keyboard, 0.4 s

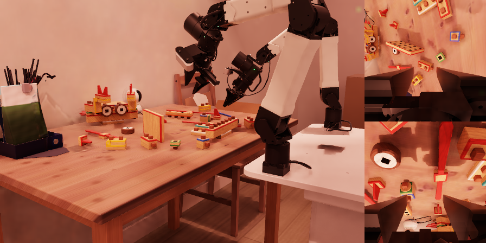R 191 237 1459, -54 82 22, -42 -3 -91, 54. L 29 123 1098, -30 83 47, 54 55 -64, 41. Camera 334, 0 21 98, 100 0 0

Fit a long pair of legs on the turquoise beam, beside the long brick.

R> a37 f20 s7 k2 q2 l10 x1 L> a23 r25 s35 i1 e2 j10 x1
